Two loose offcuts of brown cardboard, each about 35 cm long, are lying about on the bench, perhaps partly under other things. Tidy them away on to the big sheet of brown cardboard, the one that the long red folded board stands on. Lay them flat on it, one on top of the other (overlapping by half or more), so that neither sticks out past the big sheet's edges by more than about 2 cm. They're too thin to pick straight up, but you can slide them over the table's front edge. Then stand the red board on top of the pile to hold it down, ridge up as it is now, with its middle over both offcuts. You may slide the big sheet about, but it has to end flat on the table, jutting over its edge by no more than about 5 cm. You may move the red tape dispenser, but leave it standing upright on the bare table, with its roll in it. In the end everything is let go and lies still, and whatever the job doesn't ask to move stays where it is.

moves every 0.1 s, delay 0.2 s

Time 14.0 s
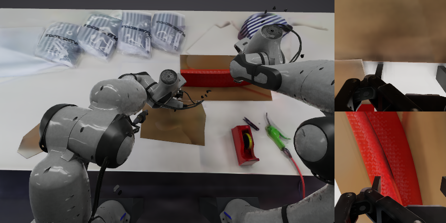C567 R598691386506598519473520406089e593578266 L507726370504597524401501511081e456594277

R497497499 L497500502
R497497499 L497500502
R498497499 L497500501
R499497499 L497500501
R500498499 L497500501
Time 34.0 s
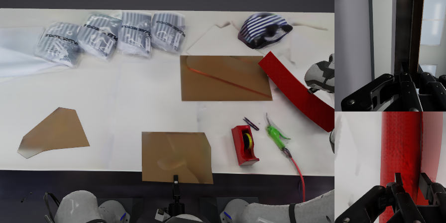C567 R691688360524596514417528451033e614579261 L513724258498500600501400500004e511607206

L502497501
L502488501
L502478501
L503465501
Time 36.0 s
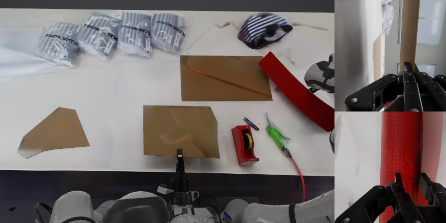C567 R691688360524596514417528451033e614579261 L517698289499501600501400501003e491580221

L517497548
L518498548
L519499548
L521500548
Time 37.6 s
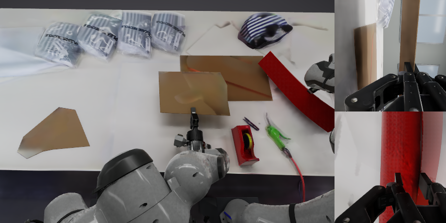C567 R691688360524596514417528451033e614579261 L536695339499502600500400502003e492587241

L539508545
L540508544
L541509544
L541509543
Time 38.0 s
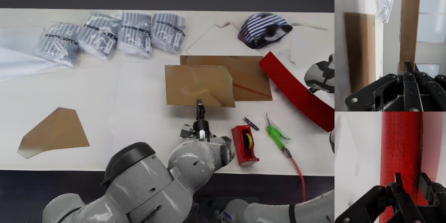C567 R691688360524596514417528451033e614579261 L545695351500503600500400503003e494593246

L541510543503501501497
L542510543
L542510543
L542511542
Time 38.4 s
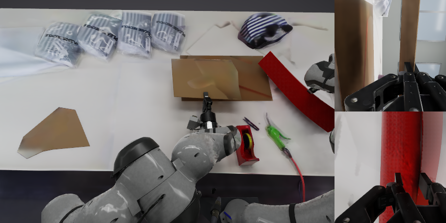C567 R691688360524596514417528451033e614579261 L556695363500503600501400503003e497600251

L541511541
L532512531
L529512528
L526513524
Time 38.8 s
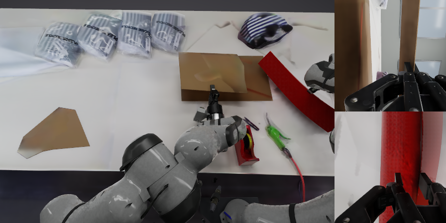C567 R691688360524596514417528451033e614579261 L565694373501501600502400501003e499609255

L525512523
L522512520
L519512517
L516512514
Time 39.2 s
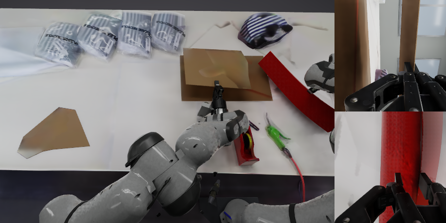C567 R691688360524596514417528451033e614579261 L571695378502501600502400501003e500615257

L514512512
L513512511
L512512510
L512512510
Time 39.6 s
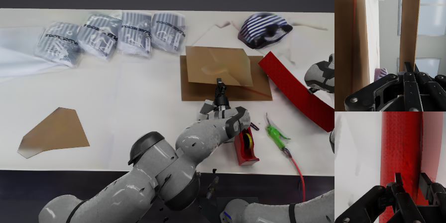C567 R691688360524596514417528451033e614579261 L574695382502500600502400500003e500620259

L511512509
L509512507
L506512504
L505512502
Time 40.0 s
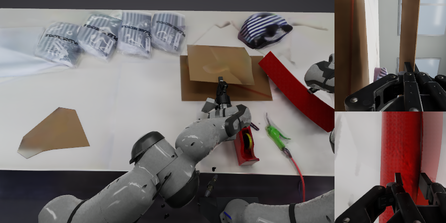C567 R691688360524596514417528451033e614579261 L576695384502500600502400500003e500623260

L504512501
L504511501
L503509501
L502505502
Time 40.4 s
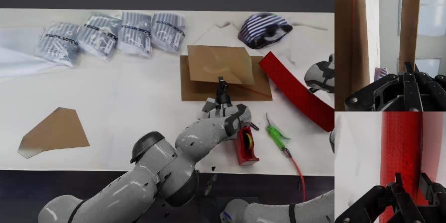C567 R691688360524596514417528451033e614579261 L577697385501501600502400501003e500626261

L501501502
L500498501
L500496500
L499496499
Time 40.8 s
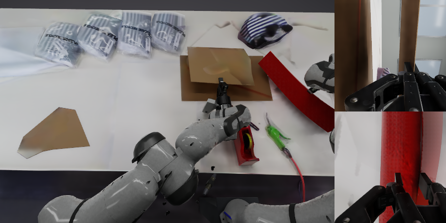C567 R691688360524596514417528451033e614579261 L578699385501501600501400501003e501628261

L499497498
L498499498
L498499498
L499500498
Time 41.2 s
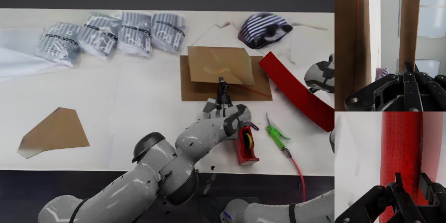C567 R691688360524596514417528451033e614579261 L578698385501500600501400500003e501629261

L499500498
L499500498
L499507498494501500497
L499514498489501500497
L499520499484501500497
L499521500481501500497
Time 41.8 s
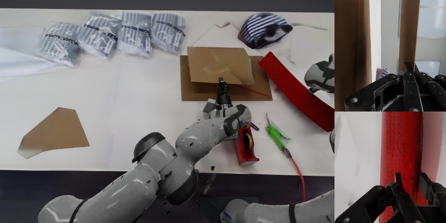C567 R691688360524596514417528451033e614579261 L578699385500502600501400502003e500629262

L499518501481501500540
L501516501481502500540
L502510501485502499539
L503505501488502499529
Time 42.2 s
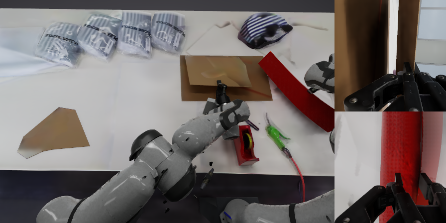C567 R691688360524596514417528451033e614579261 L577706384499520598502402520015e498627264

L504502500490502499520
L505502499491503499511
L505507499488503500500
L504511499485503500500
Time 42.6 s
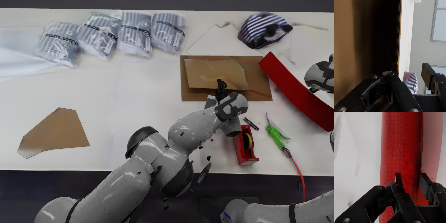C567 R691688360524596514417528451033e614579261 L577708385498529596502404529044e496626266

L503516499482502500500
L503518499481502500500
L503519499480503500500
L505520499480503499500
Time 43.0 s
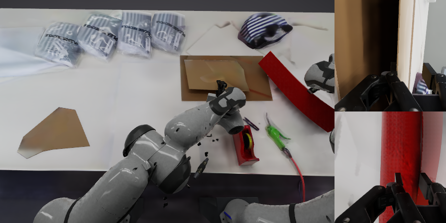C567 R691688360524596514417528451033e614579261 L576711383497541591503409541044e494625268

L505516493485503499500
L505513487489503498500
L505509479494503498500
L504506473496502498500
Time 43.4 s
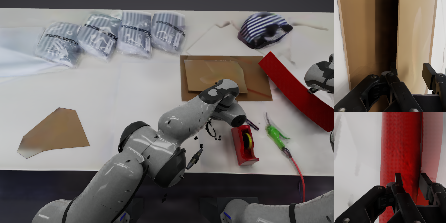C567 R691688360524596514417528451032e614579261 L576716382497557582504418557044e491625271

L502494470498502499500
L500482470
L497468471
L494458474
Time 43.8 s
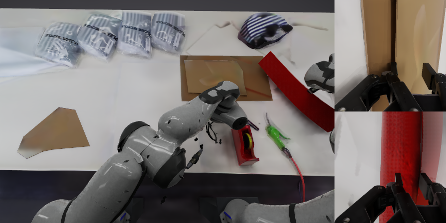C567 R691688360524596514417528451032e614579261 L577718376498560580505420560044e491622271

L482455477500497497537
L471458478499494496537
L458470481499491495534
L448481484498489494525
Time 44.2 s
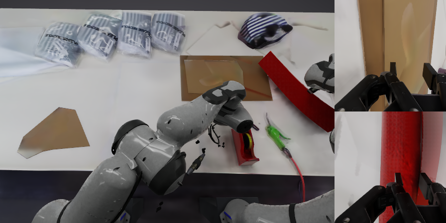C567 R691688360524596514417528451032e614579261 L578705369499560580504420560055e489610267

L441491488498488493516
L437497490497487492507
L438499492498487491500
L440499492498487491500
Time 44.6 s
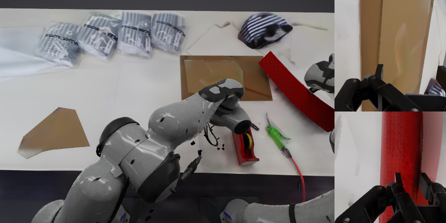C567 R691688360524596514417528451032e614579261 L565701367494561579494421561081e484599265

L443498492498487490500
L446497492498488490500
L446497492498488490500
L446497492498488489500
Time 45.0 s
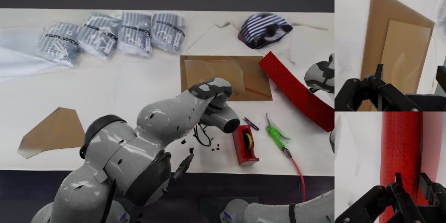C567 R691688360524596514417528451032e614579261 L549702366487563577482422560081e478592264

L447497492498488489500
L447498492498488489500
L447497492498488489500
L449498492498488489500
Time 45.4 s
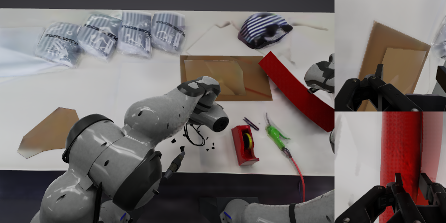C567 R691688360524596514417528451032e614579261 L536702365483564575471424559081e474587262

L449497492498488489500
L448497492498488489500
L449497492498488488500
L449497492498488488500
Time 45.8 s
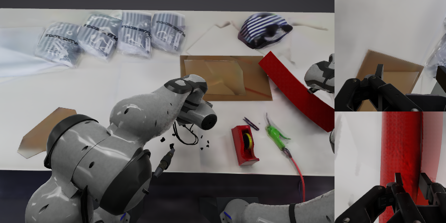C567 R691688360524596514417528451032e614579261 L521703364479566572460427555081e469583261

L449497492498488488500
L451497493498488489500
L451497493498487489500
L451498492498487488500
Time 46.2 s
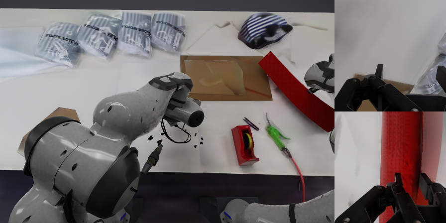C567 R691688360524596514417528451032e614579261 L506703364475569568449431551081e463579259

L453498492498487488500
L452497492499487488500
L452497493499487488500
L453497493499487488500
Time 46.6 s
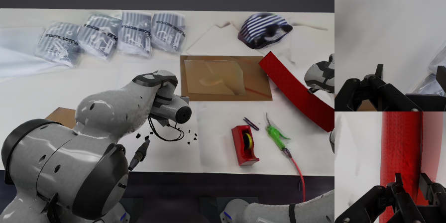C567 R691688360524596514417528451032e614579261 L489704363471573563437436545081e457575258

L453497493499487488500
L453497493499487488500
L454497493499487488500
L454497493499487488500
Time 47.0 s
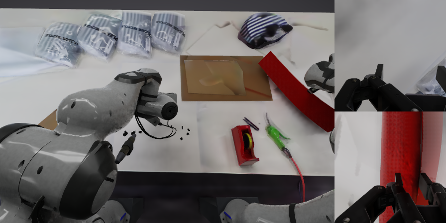C567 R691688360524596514417528451032e614579261 L474704362469575558428442538081e452573257

L454497493499487488500
L455496493500487488500
L455496494500487488500
L455496494500487488500
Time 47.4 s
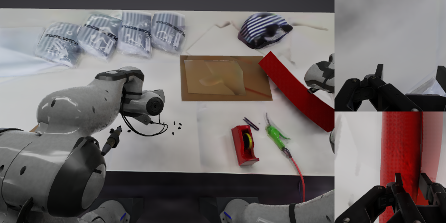C567 R691688360524596514417528451032e614579261 L460705361468579553420447530081e447572256

L456496494500487488500
L455497494500487489500
L455497494500487489500
L456496495500487489500
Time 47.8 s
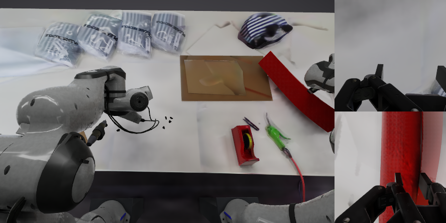C567 R691688360524596514417528451032e614579261 L447705360467581548414453521081e443571256

L456496495500488489500
L455495496500488489500
L456495496500489490500
L455495497500489490500
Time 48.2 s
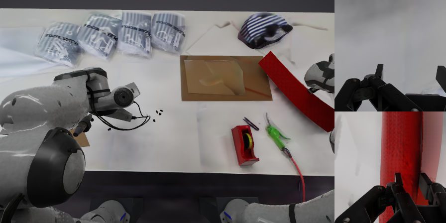C567 R691688360524596514417528451032e614579261 L433706359467584543409460510081e439570255

L455495497501489490500
L456496498501489490500
L455496498501489490500
L454497498501488490500
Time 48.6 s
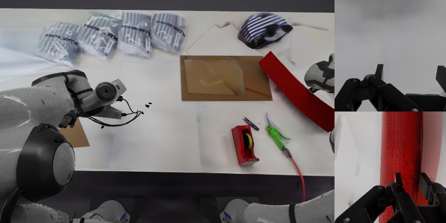C567 R691688360524596514417528451032e614579261 L418706358468587537406466499081e434570255

L455497499502489490500
L456498500502489491500
L456499501502489491500
L457500503502489491500
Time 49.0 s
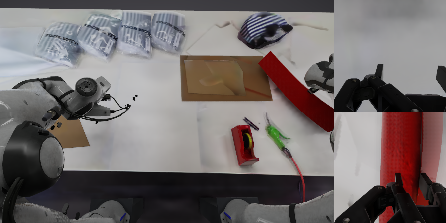C567 R691688360524596514417528451032e614579261 L402705356471591531404474487081e428570255

L456501504502489491500
L453501506502488492500
L452501508502488493500
L451501509501488493500
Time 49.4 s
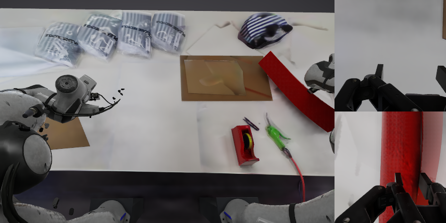C567 R691688360524596514417528451032e614579261 L390705354474593527405480477081e423571254

L450501509501488493500
L450501509501488493500
L448501508501488493500
L447501508500487493500
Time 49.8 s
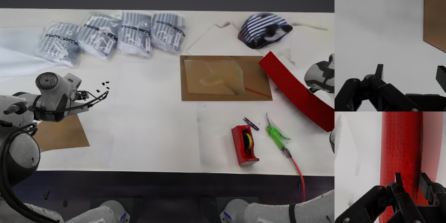C567 R691688360524596514417528451032e614579261 L377706353478595524407487466081e417572254

L447501508500487494500
L447503509500488494500
L446505510501488494500
L447506510501488494500
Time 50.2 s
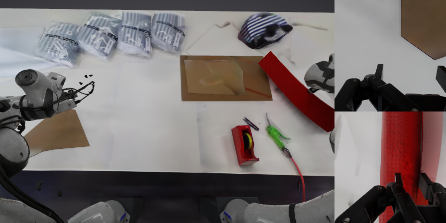C567 R691688360524596514417528451032e614579261 L361706352483597519411493454081e409575255

L448513509501489495500
L453518509501490495500
L459520510501492496500
L464519510501493497500
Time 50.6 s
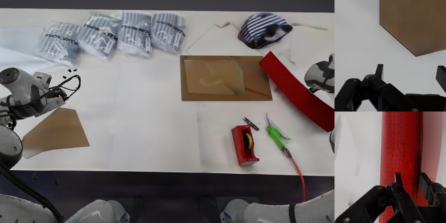C567 R691688360524596514417528451032e614579261 L350708351486598517416497447081e404579256

L473513510501495498500
L478512510502496499500
L482511509502497500500
L483510508
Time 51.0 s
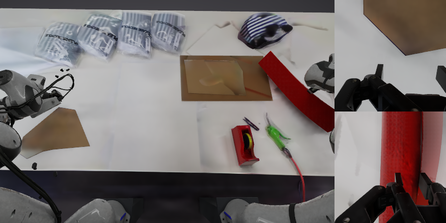C567 R691688360524596514417528451032e614579261 L342714352488598515418499442081e398584259

L483510507
L483509506
L482509506
L482509506502498501500
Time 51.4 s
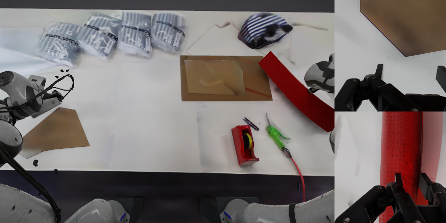C567 R691688360524596514417528451032e614579261 L341717352489598515419500442081e397587260

L482508506503498501500
L483505506503498501500
L484503506503498502500
L485501507503498502500
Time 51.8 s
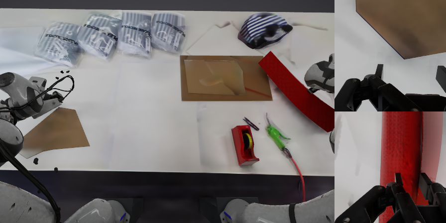C567 R691688360524596514417528451032e614579261 L340719352490598514419500442081e396588261

L485499507503498502500
L486499507503498502500
L486499507503498502500
L487500505503498502500
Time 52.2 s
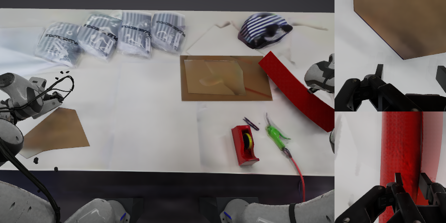C567 R691688360524596514417528451032e614579261 L340720352490598514419500442081e395589262

L490502503
L494502501
L498501501
hold
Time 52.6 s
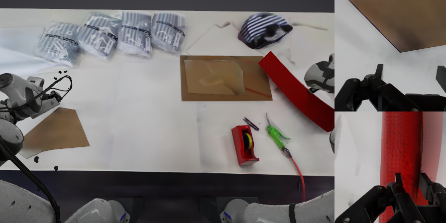C567 R691688360524596514417528451032e614579261 L337720354488598516419500441081e395590262

L501498500
L502498500
L502499499
L502499499
L502499499
L502499499
L502499499
L502499499
L501502499
L499504499
L498507499
L498507498
L498506499
L498505499
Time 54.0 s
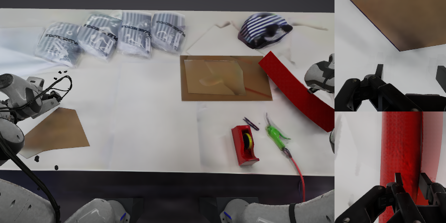C567 R691688360524596514417528451032e614579261 L336720354488598517420500441081e394591262

L498504500
L498504500
L498504500
L498503500
L499503501
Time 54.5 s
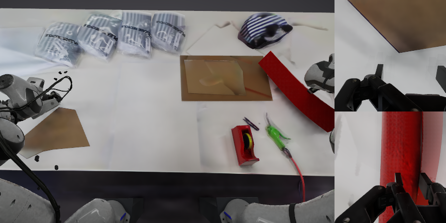C567 R691688360524596514417528451032e614579261 L336721354488598517420500440081e394591262

L499501501
hold
hold
hold
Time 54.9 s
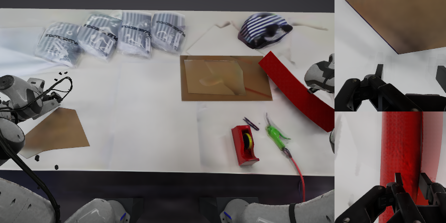C567 R691688360524596514417528451032e614579261 L336722354488598517420500440081e394591263

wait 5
L500508499
L500515499
L501516499
L500515500
L500510500
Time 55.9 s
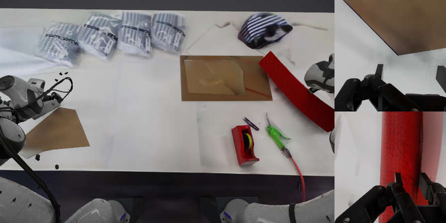C567 R691688360524596514417528451032e614579261 L336724353488598516420500440081e393592263

L499506500
L500503497
L501502493
L503502488
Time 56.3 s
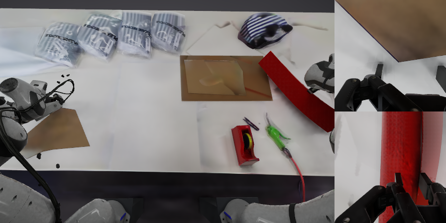C567 R691688360524596514417528451032e614579261 L336727353488598516420500440081e393594264

L505502482
L507502475
L509502469
L511502464
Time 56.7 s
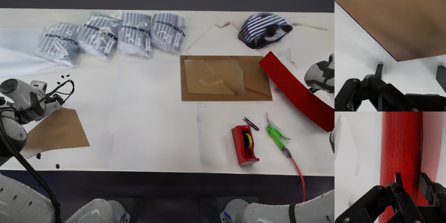C567 R691688360524596514417528451032e614579261 L336727353487598518420500440081e393593264

L513502461
L513501460498501498500
L514501459497502498500
L514501459498502498500
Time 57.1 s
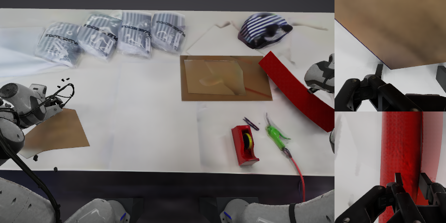C567 R691688360524596514417528451032e614579261 L336727347486597518421500439081e394591262

L514501460498502498500
L515501461498502499500
L515501461498502499500
L516501461498502499500
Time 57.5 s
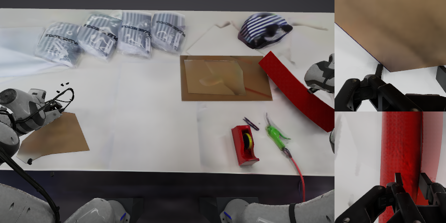C567 R691688360524596514417528451032e614579261 L337727341486597518421500439081e394588259

L516501461498503498500
L515501460498503498500
L515501460498503498500
L516501461499502498500
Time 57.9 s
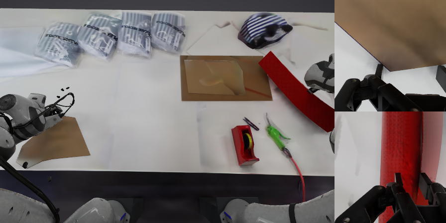C567 R691688360524596514417528451032e614579261 L339726334486598517421500439081e395585257

L517501462499502498500
L518501463499502498500
L518500463498503498500
L518500467498503498500
